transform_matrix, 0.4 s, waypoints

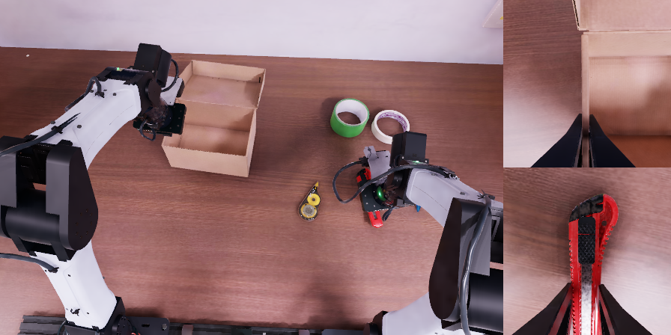R 319 -273 26, 26 7 -96, 20 -98 -1, 24. L 438 197 106, 30 -4 -95, -11 -99 0, 4. Camera -4 -18 802, 45 3 -89, 5 -100 0
right matrix: 0.945 0.196 0.261 0.319 0.186 -0.980 0.066 -0.273 0.269 -0.014 -0.963 0.026; gripper: 0.024
left matrix: 0.949 -0.107 0.298 0.438 -0.101 -0.994 -0.036 0.197 0.300 0.004 -0.954 0.106; gripper: 0.004

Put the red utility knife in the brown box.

right matrix: 0.893 0.284 0.350 0.343 0.278 -0.958 0.070 -0.254 0.355 0.034 -0.934 0.093; gripper: 0.000
left matrix: 0.943 0.001 0.333 0.429 0.001 -1.000 0.000 0.150 0.333 0.001 -0.943 0.113; gripper: 0.000
